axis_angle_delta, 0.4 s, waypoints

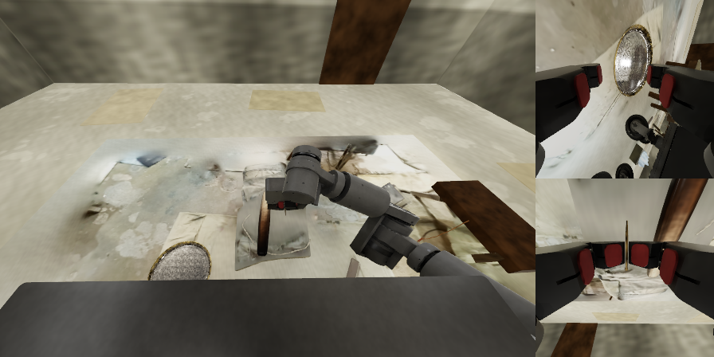R 563 -98 341, 32 0 -95, 1 100 0, 1. L 216 552 113, 63 -43 -65, 53 -38 76, 106. Base. Camera 137 -1 1007, 67 -3 -74, -2 -100 2

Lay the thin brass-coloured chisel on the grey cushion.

right position: 0.1 0.0 -0.7; rotation: 0.03 -0.78 -0.62 0.1; gripper: 0.0
left position: 0.0 0.0 0.0; gripper: 10.6
base: 0.0 0.0 0.0
